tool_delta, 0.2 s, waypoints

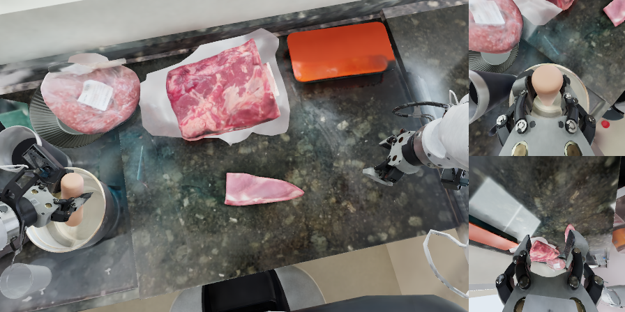R 302 706 185, -20 98 8, -40 -1 -92, 69. L -329 719 132, 44 74 52, 76 1 -65, 45. Camera 845, 0 96 27, 100 0 0

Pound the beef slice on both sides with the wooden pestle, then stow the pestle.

R500500500500500500499 L492501510500500500455
